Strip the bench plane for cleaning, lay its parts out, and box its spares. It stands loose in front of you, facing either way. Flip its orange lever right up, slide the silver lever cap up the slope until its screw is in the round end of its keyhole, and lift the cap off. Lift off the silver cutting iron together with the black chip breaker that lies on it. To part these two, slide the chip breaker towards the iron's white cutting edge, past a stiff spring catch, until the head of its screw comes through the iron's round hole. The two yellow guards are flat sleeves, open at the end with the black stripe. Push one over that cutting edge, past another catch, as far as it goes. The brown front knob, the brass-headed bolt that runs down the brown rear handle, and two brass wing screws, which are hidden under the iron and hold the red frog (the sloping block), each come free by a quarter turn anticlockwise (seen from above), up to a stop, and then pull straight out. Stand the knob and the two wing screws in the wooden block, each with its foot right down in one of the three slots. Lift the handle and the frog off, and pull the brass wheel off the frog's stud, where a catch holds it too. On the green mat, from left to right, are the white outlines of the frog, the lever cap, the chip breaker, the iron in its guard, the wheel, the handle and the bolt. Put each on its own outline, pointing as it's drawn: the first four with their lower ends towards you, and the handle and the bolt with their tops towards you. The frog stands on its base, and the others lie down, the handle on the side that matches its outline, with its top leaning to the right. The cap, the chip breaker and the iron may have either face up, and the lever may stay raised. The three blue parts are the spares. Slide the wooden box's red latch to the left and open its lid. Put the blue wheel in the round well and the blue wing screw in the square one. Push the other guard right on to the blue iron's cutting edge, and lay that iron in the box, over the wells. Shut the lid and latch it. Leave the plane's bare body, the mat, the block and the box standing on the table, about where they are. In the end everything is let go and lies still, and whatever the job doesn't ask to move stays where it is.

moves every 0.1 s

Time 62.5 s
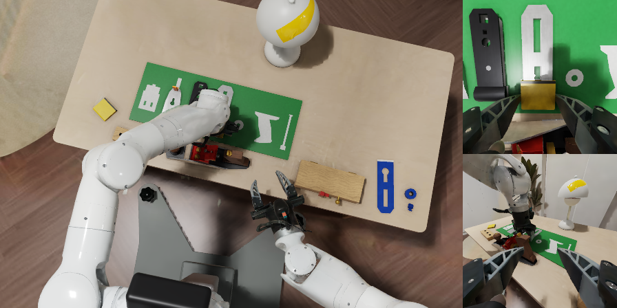C578 R520812300470530590595500531066e587740205 L485848341503600507597499474058e433741293

hold
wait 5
L500500500500500500514
L500500500500500500508
L500500500500500500505
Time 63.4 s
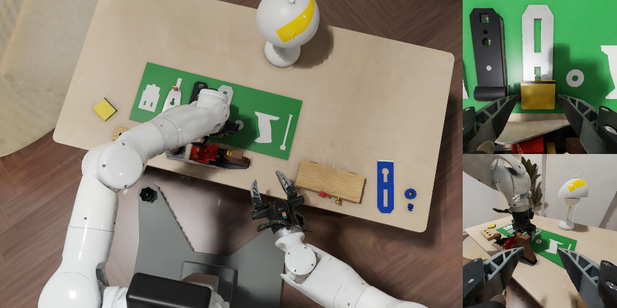C578 R520812300470530590595500531066e587740205 L484848341503600507597499474067e433741293

hold
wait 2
L500494500
L500488500
L501484500
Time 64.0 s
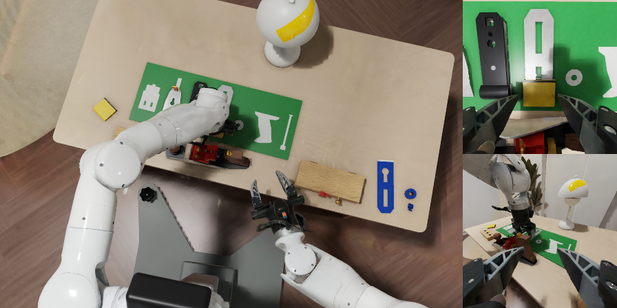C578 R520812300470530590595500531066e587740205 L484845341502600507597499474066e432740293

L501483499e485501502
L501489499e487505502
L505497497
L503501497
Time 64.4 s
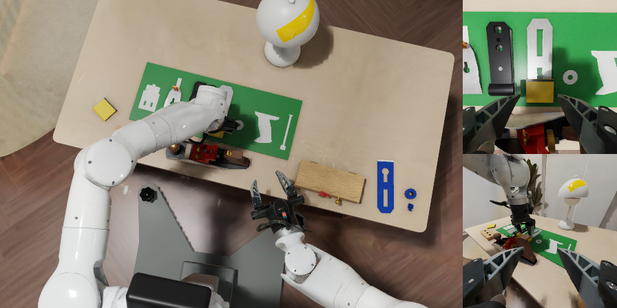C578 R520812300470530590595500531066e587740205 L484841341502600507597499475066e429740294

L502501498
L502500498
L502500498
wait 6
L500494500500505501460
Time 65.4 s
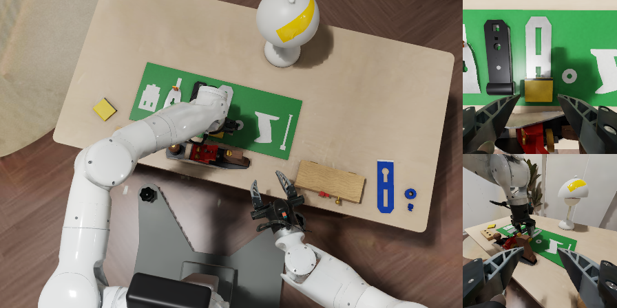C578 R520812300470530590595500531066e587740205 L484841340502600506596499473060e428739294

L499489500500510501460
L499482501501514501462
L496478500501517501481
L495477499501518502492e488487501
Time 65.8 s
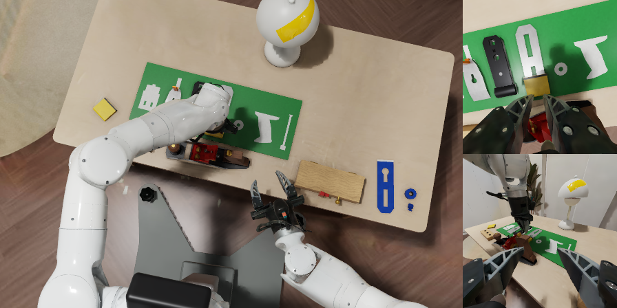C578 R520812300470530590595500531066e587740205 L484834340502600507588501452016e427735294

L495478498500518502500e488488501
L497480495499518500500
L495480496500518501500
L494482495500518501500
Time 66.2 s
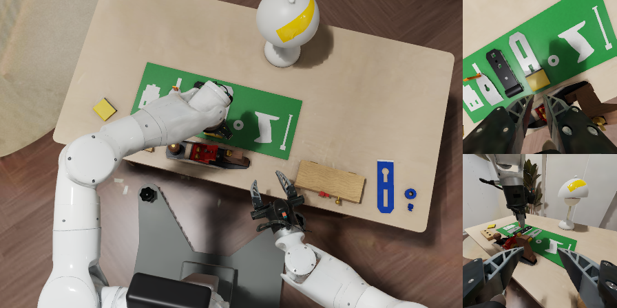C578 R520812300470530590595500531066e587740205 L483826337502600505572502430015e422730294

L495483494500518501500e498472497
L491484495501518502500
L490485495502518503500
L492488492500518502500
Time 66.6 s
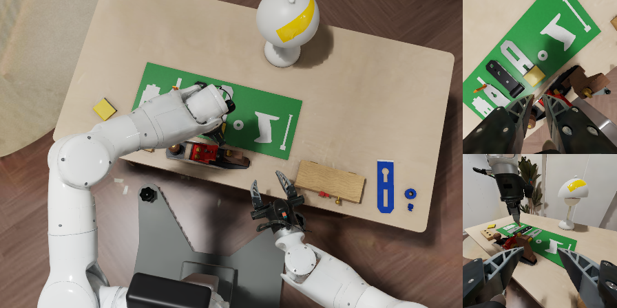C578 R520812300470530590595500531066e587740205 L481820334502600505550503413015e421720293

L491489493500518501500
L491491492500517501500e498478494
L491492491500518501500e503474492
L489493493501519503500
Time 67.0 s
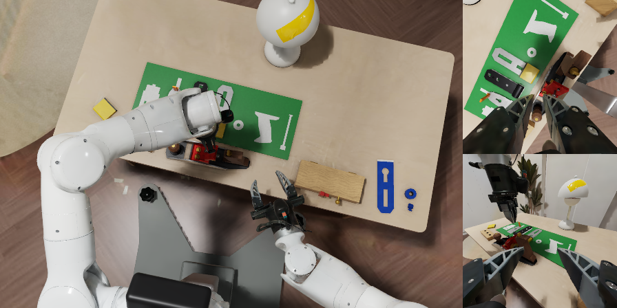C578 R520812300470530590595500531066e587740205 L479817330503600504525503403015e421712290

L490495493501518502500
L492498491501518502500
L491499491500518502500e505482492
L491500492500518501500e505484493
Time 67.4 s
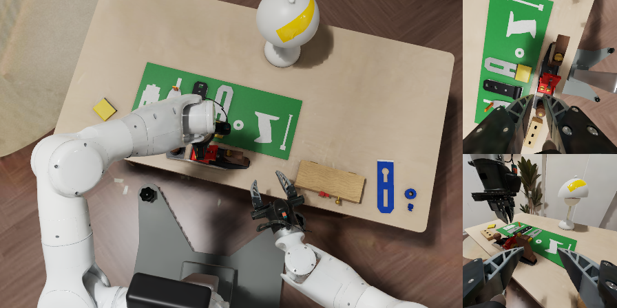C578 R520812300470530590595500531066e587740205 L476816326503600504497504400015e421707288

L490501494501518502500
L491504493500518502500
L493505493500518502500
L494505494500518502500
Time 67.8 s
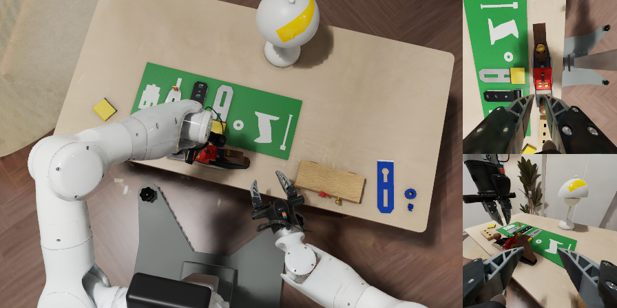C578 R520812300470530590595500531066e587740205 L474818323502600503470504405015e422703287

L495506495500518501500
L495507496500518501500
L494507496500518501500
L495507497500518501500e497503502
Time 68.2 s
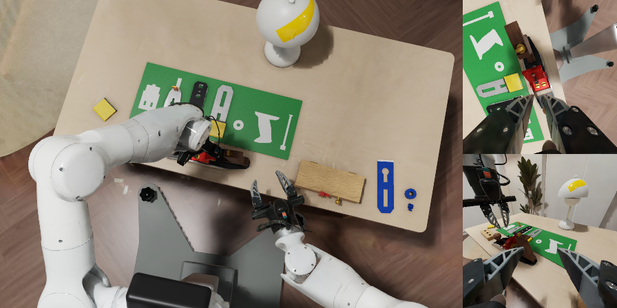C578 R520812300470530590595500531066e587740205 L473820322502600503445504416015e423703286

L495507497500518502500e498504502
L497508496499518501500
L497508497499518501500
L496509498500518501500
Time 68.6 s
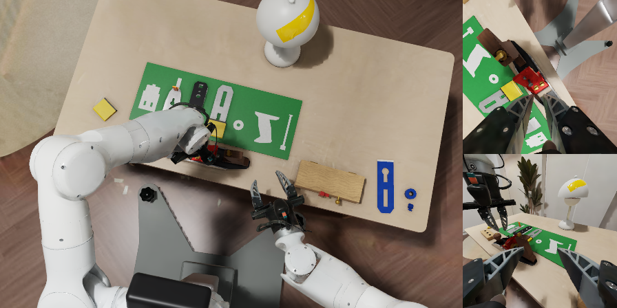C578 R520812300470530590595500531066e587740205 L472823320502600502425503434015e423704287

L497509499500518501500
L497508499500518501500
L498508500500518501500
L498508500500518501500
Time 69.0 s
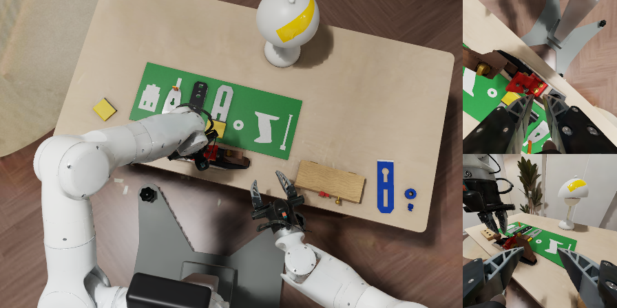C578 R520812300470530590595500531066e587740205 L471826320501600502410502457015e424705287

L498508500500518501500e498506503
L498507500500518501500e497507503
L499507500499517500500
L499506501499517500500
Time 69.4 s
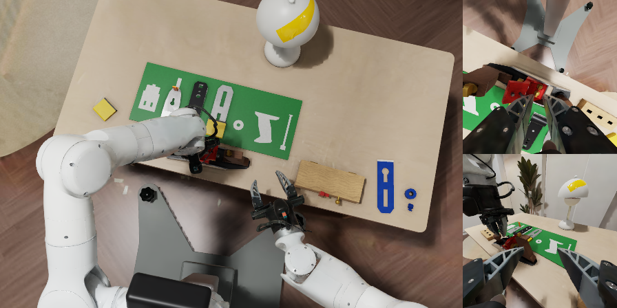C578 R520812300470530590595500531066e587740205 L471829319501600501401501483015e425707288

L498507502500518500500
L499507501500518500500
L498507500500518501500
L499506501500516501500
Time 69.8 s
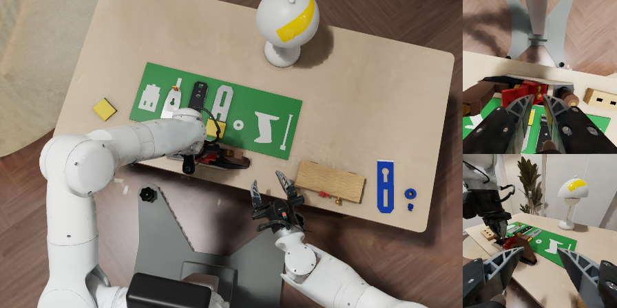C578 R520812300470530590595500531066e587740205 L471831319500600500401500510015e426708289

L499506501500515500500
L499504502500508500500
L498502501
hold
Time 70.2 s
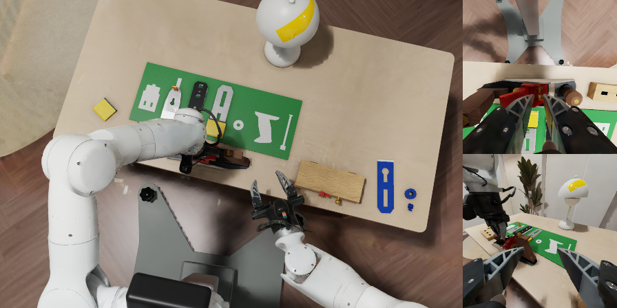C578 R520812300470530590595500531066e587740205 L471833319501600500402501520015e426710289

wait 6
L500509500
L500516500
L500517499
L500514500
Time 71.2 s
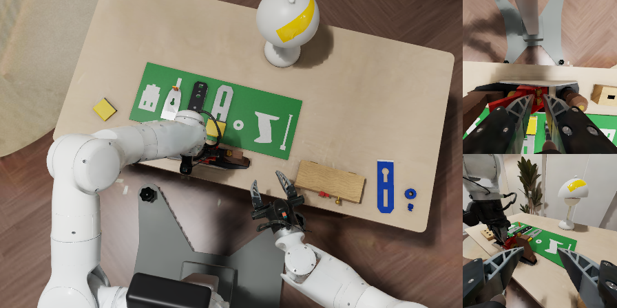C578 R520812300470530590595500531066e587740205 L471838319500600500402500520015e427713290

L500511500
L500510500
L501508500
L501508500
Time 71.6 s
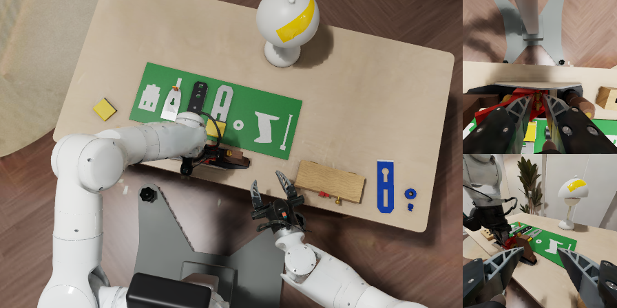C578 R520812300470530590595500531066e587740205 L471842319500600500402500520015e428716291

L501508500
L500508500
L500505500
L501502501
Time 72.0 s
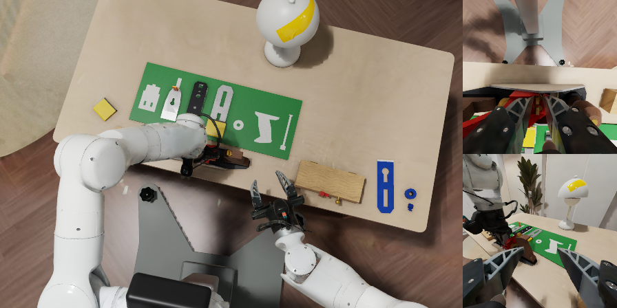C578 R520812300470530590595500531066e587740205 L471844319500600500402500520015e429718291

hold
hold
hold
hold
L501500500500500500485
